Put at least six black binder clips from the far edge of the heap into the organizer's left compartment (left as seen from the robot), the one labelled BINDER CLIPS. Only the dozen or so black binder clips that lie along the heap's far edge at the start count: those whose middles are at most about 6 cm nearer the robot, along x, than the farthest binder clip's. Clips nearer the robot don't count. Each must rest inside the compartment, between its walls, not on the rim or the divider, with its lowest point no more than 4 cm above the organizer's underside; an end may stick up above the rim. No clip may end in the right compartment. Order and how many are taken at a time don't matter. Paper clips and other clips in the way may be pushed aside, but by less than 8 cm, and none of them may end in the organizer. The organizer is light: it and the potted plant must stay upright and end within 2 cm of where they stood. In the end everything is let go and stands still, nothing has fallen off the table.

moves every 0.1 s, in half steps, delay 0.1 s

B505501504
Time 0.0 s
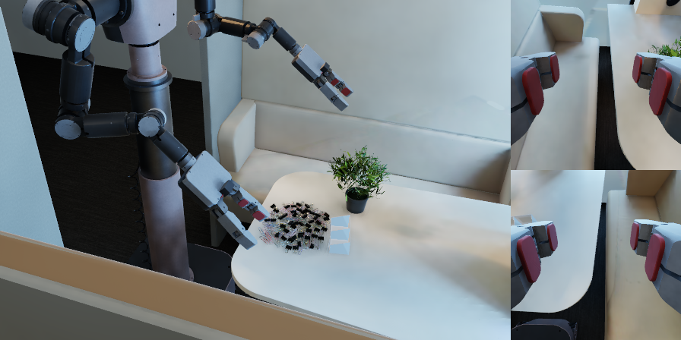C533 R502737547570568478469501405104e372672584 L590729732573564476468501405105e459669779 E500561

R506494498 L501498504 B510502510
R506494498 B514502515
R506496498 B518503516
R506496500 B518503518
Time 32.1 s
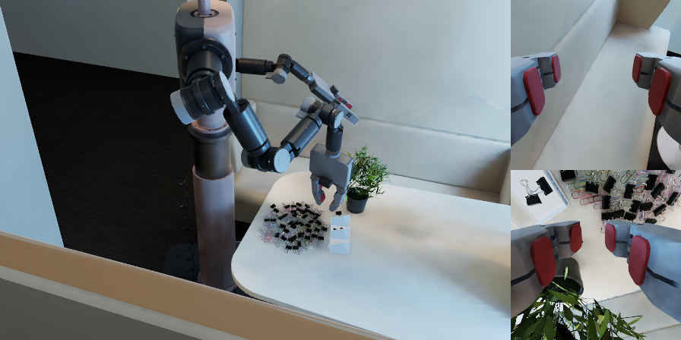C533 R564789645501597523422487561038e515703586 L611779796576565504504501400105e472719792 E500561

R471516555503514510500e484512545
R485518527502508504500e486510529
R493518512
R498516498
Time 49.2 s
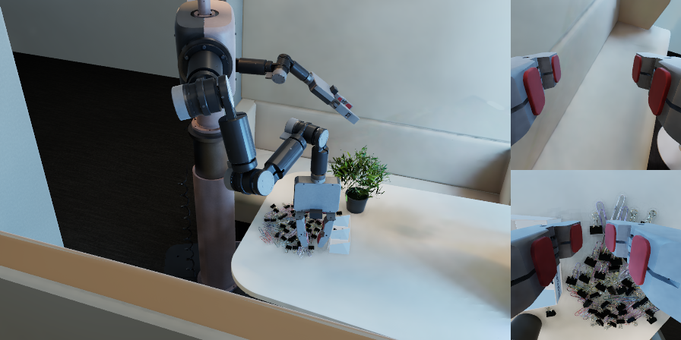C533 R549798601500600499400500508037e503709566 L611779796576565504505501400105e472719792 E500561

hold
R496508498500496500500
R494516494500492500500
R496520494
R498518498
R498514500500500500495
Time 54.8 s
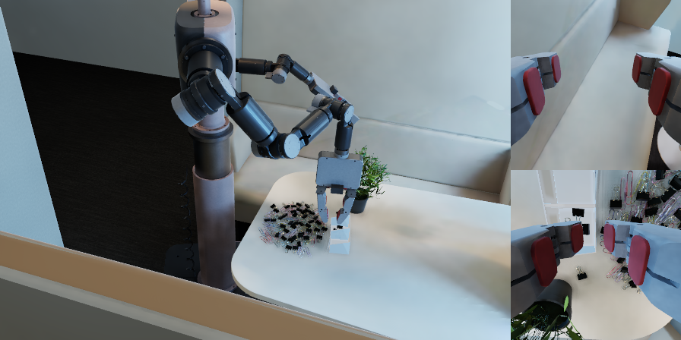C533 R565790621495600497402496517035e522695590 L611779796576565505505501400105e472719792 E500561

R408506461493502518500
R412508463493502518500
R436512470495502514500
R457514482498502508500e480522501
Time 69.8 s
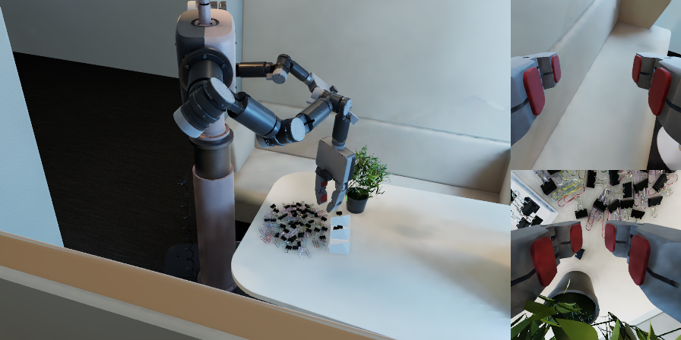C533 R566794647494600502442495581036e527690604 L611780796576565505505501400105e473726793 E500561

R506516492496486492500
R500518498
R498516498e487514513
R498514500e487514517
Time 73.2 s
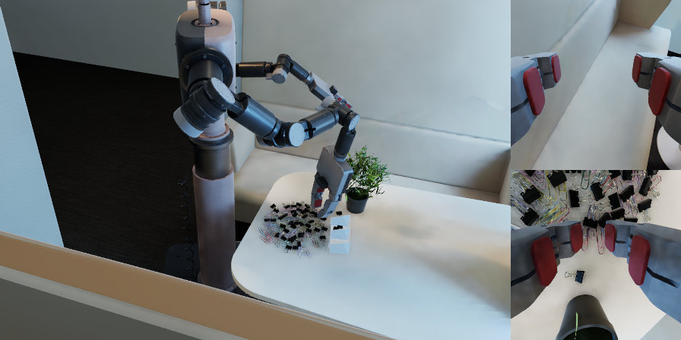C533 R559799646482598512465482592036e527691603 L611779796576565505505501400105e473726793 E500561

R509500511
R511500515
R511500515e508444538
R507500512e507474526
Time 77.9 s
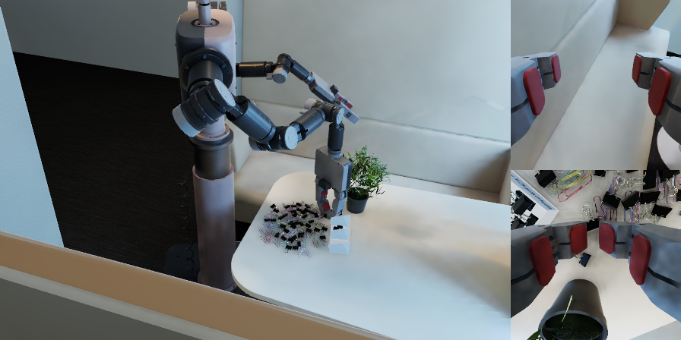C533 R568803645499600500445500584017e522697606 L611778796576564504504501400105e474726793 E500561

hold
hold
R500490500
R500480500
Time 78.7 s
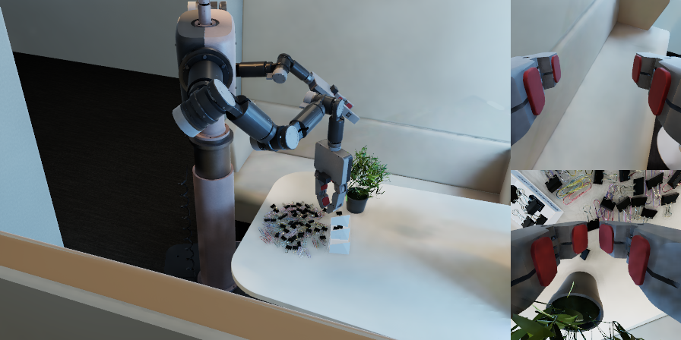C533 R567795646499600499444500583017e523696606 L611778796576564504504501400105e474726793 E500561

R502476500
R502492500
hold
hold
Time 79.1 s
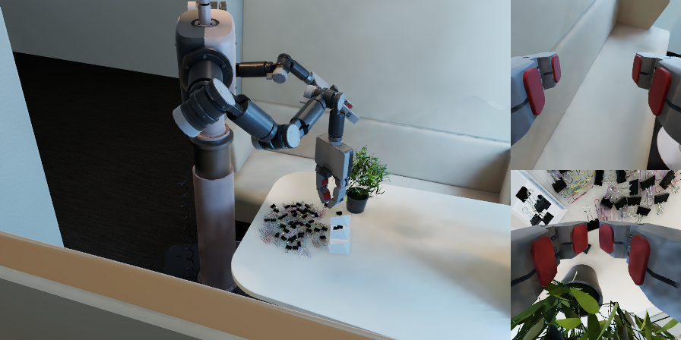C533 R567790646499600500444500583017e524696604 L611778796576564504504501400105e474726793 E500561

R503498484504488496500
R508496466508474494500
R513496443511460491500
R518494431515450487500
R514500427513454489500
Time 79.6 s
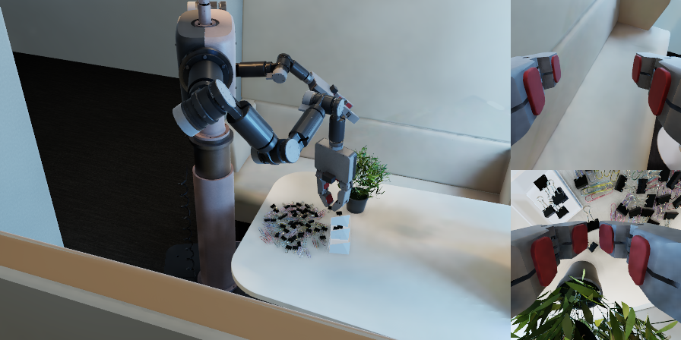C533 R570789638504600507426498567017e523701592 L611778796576564504505501400105e473726793 E500561

R514500433513458491500
R511504453508470492500
R508510464504482494500e482510463
R503516486504490498500
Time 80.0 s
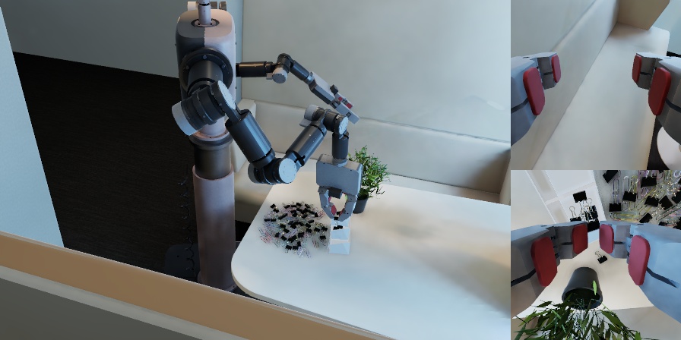C533 R572790626507598517410499544017e519705574 L612778796577564504504501400105e474726793 E500561

R500518496
R500514498500500500511
R500508500500500500511
hold
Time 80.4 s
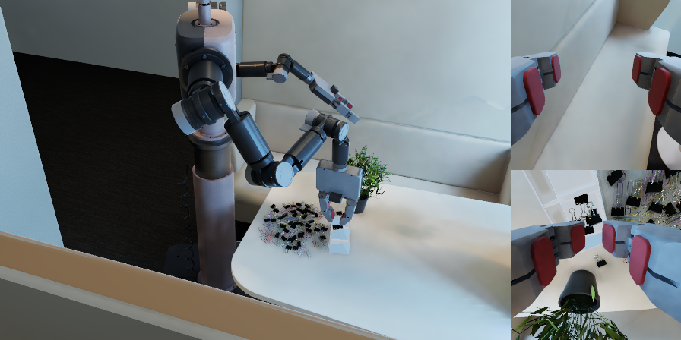C533 R572793625507598519409499542026e517706572 L612778796577564504504501400105e474726793 E500561

hold
hold
hold
hold
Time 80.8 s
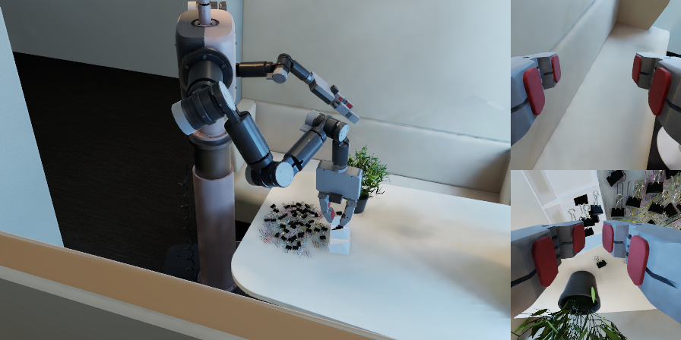C533 R572793625507598518409499542027e517706572 L612778796577564504504501400105e474726793 E500561

hold
hold
hold
hold
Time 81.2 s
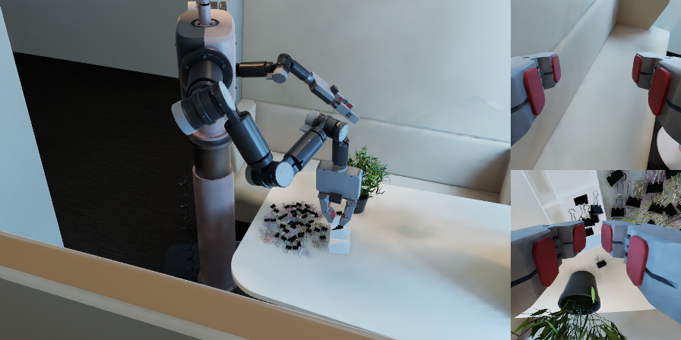C533 R572793625507598518409499542027e517706572 L612778796577564504504501400105e474726793 E500561

hold
hold
R500494500
R500492500
R500486500498500500507
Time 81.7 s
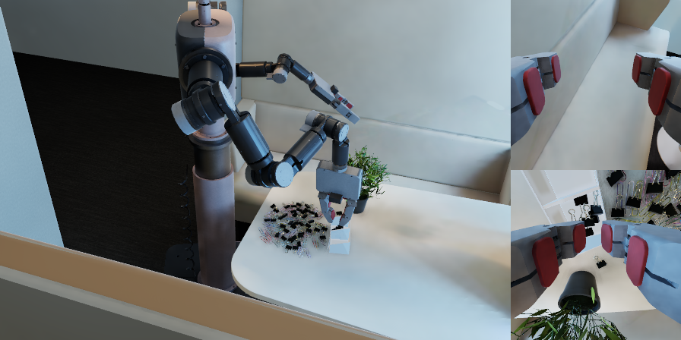C533 R572793625507598518409499542027e517706572 L612778796577564504504501400105e474726793 E500561

R500482500498500500507
R502470500500500498508
R500460500500500500506
R499442488500500500532
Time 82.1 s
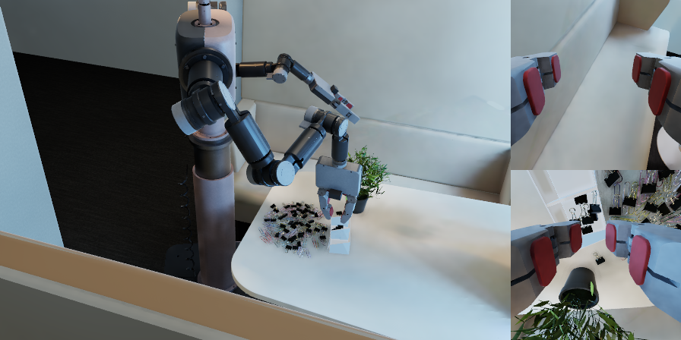C533 R572788625507598518409499542039e518705572 L612778796577564504504501400105e474726793 E500561

R495430474500500500530
R492438458502500498536
R491448447502500498525
R492468456500500500520e495496482
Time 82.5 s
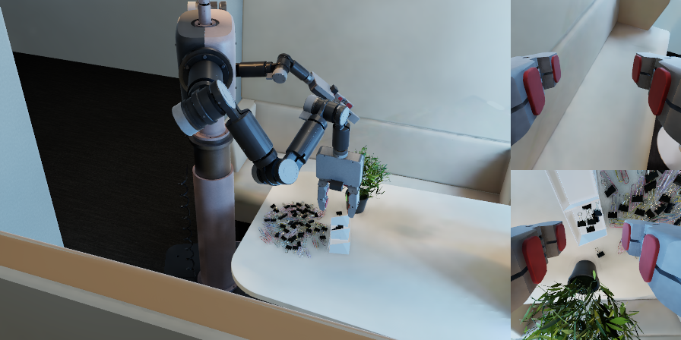C533 R570775619507598518409499541089e520702569 L611778796576564504505501400105e474726793 E500561

R496482472500500500511e496500492
R497492490
R500496498
hold
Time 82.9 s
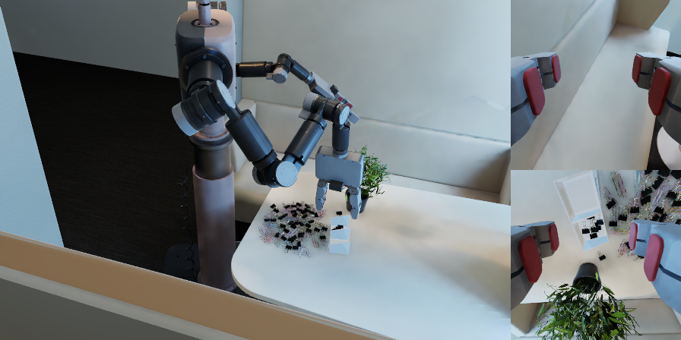C533 R570772613508598518409499541104e519701566 L612778796576564504504501400105e474726793 E500561

hold
hold
hold
hold
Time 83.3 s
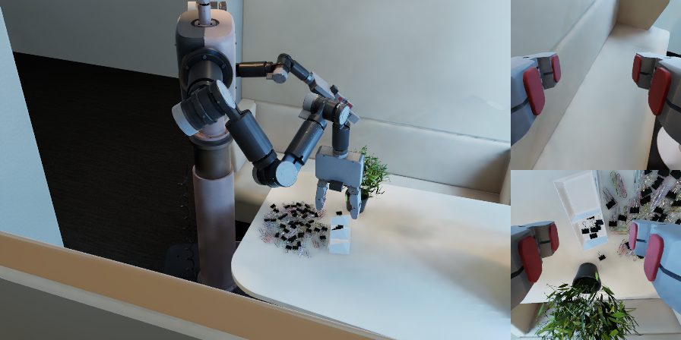C533 R570772613508598518409499541104e519701566 L612778796576564504504501400105e474726793 E500561

hold
hold
hold
hold
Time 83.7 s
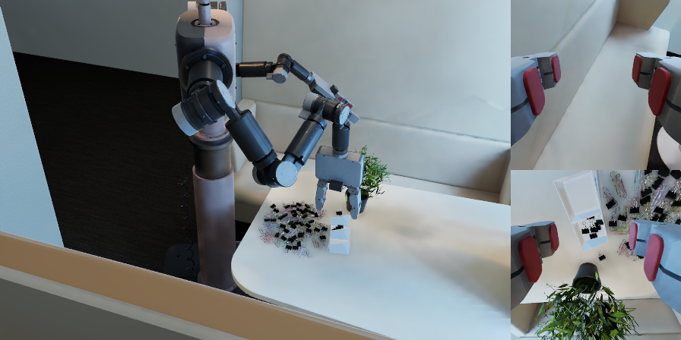C533 R570772613508598518409499541104e519701566 L612778796576564504504501400105e474726793 E500561

hold
hold
hold
hold
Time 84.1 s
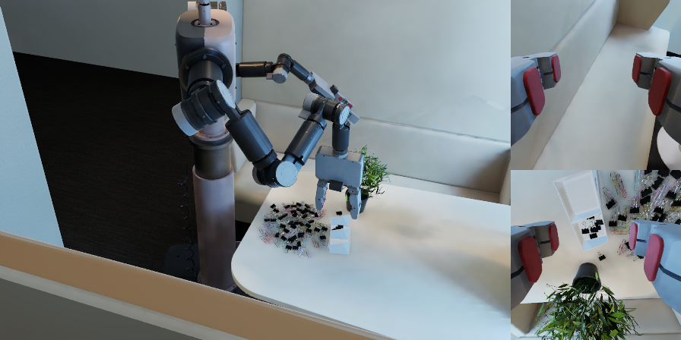C533 R570772613508598518409499541104e519701566 L612778796576564504504501400105e474726793 E500561

done
